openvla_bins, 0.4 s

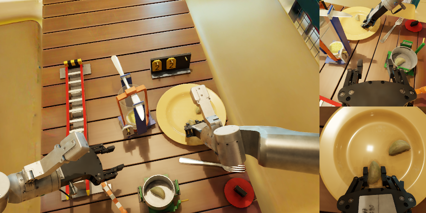R 106 58 871, -21 -14 97, 94 -29 17, 24. L -113 126 661, 76 -15 63, 49 76 -42, 45. Camera 809, 0 -50 -87

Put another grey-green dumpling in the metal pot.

116 133 90 125 122 110 44 128 128 128 128 128 128 170
